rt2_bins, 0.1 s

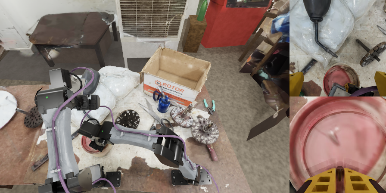R 163 241 119, 15 36 -92, 89 -45 -3, 6. L 275 272 323, 49 -1 -87, -1 -100 1, 93. Camera -83 20 899, 56 -2 -83, -2 -100 1

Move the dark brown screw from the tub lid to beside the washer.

0 127 121 138 133 125 130 255 128 128 128 128 128 128 0
